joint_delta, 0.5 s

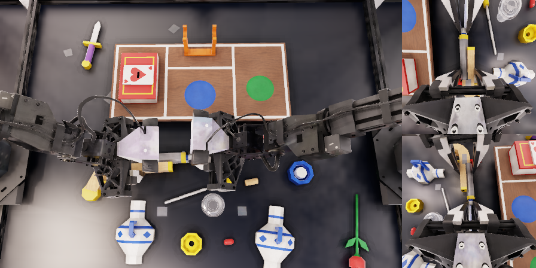R joints -1 21 33 2 -5 -1, 8 19 23, 0 67 -74, 100 -1 -1, 12. L joints -2 4 49 5 18 -9, -4 130 19, 1 -34 -94, -100 -4 0, 39. Camera -131 -2 693, 27 1 -96, 0 -100 -1

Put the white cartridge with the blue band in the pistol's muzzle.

R501506497499495501488 L500500500500500500487
